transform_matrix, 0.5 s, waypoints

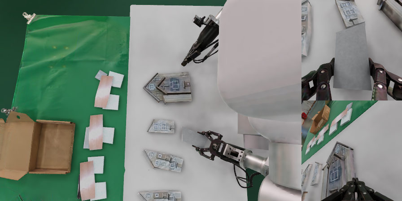R 138 -276 48, 50 62 -61, 1 -71 -71, 0. L 51 105 35, 61 -23 -76, -31 -95 4, 63. Camera 279 105 990, 2 -18 -98, -100 -9 0
right matrix: 0.868 0.008 0.497 0.138 -0.347 -0.706 0.617 -0.276 0.356 -0.708 -0.610 0.048; gripper: 0.000
left matrix: 0.731 -0.310 0.608 0.051 -0.213 -0.950 -0.229 0.105 0.648 0.038 -0.760 0.035; gripper: 0.063

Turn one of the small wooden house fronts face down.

right matrix: 0.867 0.009 0.499 0.139 -0.349 -0.704 0.618 -0.275 0.357 -0.710 -0.607 0.048
left matrix: 0.719 -0.336 0.609 0.044 -0.256 -0.942 -0.217 0.112 0.646 0.000 -0.763 0.019; gripper: 0.047
